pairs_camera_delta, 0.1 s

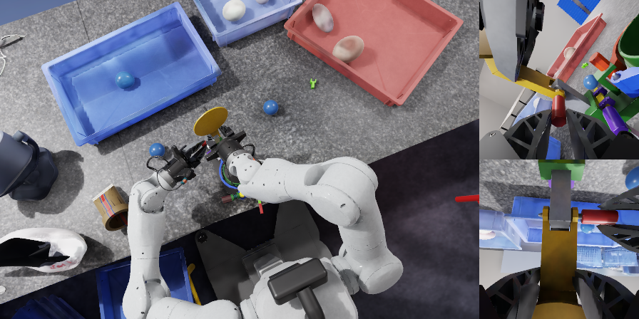R -89 -100 1033, -51 -61 61, -82 55 -14, 34. L -129 -52 1088, 67 -66 32, 33 66 67, 13. Camera 1257, 0 -24 -97

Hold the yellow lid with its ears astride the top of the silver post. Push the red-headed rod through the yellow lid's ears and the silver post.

R: position x=+0 y=+0 z=+0 rotation rx=+0.1 ry=+0.0 rz=+0.0 grip=-34 | L: position x=+3 y=-2 z=+0 rotation rx=+0.0 ry=-0.1 rz=+0.0 grip=-13
